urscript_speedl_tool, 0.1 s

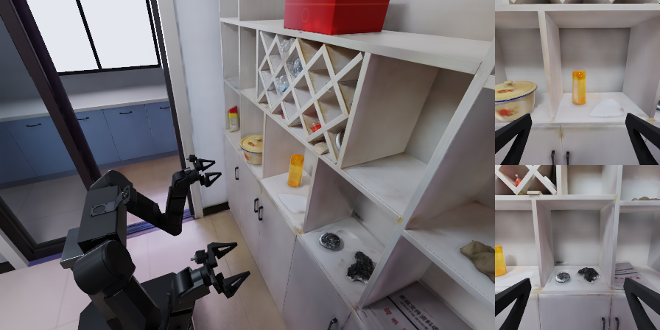R -24 623 424, 90 -22 37, 38 0 -93, 99. L -147 644 915, 92 -13 37, 38 0 -93, 99. Base. Camera 440, 0 56 83, 100 0 0

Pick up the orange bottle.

speedl(in_tool([0.000, 0.000, 0.000, 0.00, 0.00, 0.00]), a=5) # right
rq_move(2) # right
speedl(in_tool([0.000, 0.000, 0.000, 0.00, 0.00, 0.00]), a=5) # left
rq_move(2) # left
set_base([0.049, -0.006, 0.02])
